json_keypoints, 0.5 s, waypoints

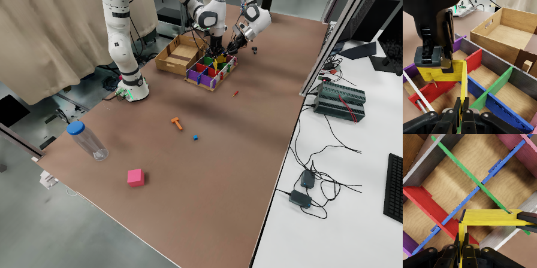R 360 -98 131, -2 -3 -100, 75 66 -3, 7. L 402 -17 137, -59 -50 -64, -64 77 -1, 6. Camera 852 -1152 858, -30 50 -81, 88 48 -2
{"right": {"points": [362.4, -94.8, 251.3, 350.1, -106.7, 131.8, 370.2, -88.9, 131.0]}, "left": {"points": [472.8, 42.1, 214.1, 393.7, -7.2, 137.4, 410.7, -27.5, 137.5]}}

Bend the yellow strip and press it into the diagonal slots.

{"right": {"points": [361.8, -96.5, 239.3, 353.0, -105.8, 119.6, 367.8, -92.3, 119.2]}, "left": {"points": [471.5, 40.2, 205.5, 395.3, -10.2, 127.2, 408.2, -25.8, 127.2]}}
